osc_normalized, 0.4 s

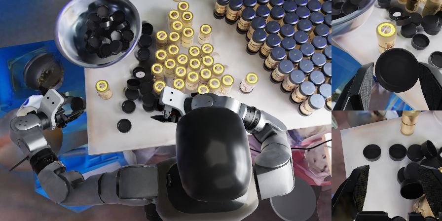R 224 100 116, 19 82 -53, 97 -23 -2, 54. L 248 328 122, 56 -60 -57, -72 -69 2, 46. Camera -40 78 949, 29 -1 -96, -5 -100 -1

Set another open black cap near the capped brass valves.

[-0.063, 0.272, -0.064, -0.065, 0.014, 0.070, -0.33, 0.000, 0.000, 0.000, 0.000, 0.000, 0.000, 0.19]
